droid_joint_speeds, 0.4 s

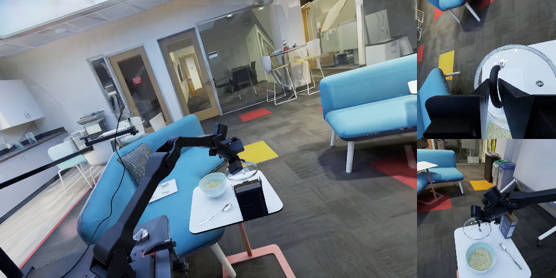R joints 41 155 129 -23 4 57, 511 424 160, 55 37 -75, -14 -84 -52, 10. Camera 256 -441 623, 16 93 -33, 92 -26 -29

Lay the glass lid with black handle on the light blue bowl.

[0.04, -0.03, -0.08, 0.04, 0.03, 0.04, 1.00]
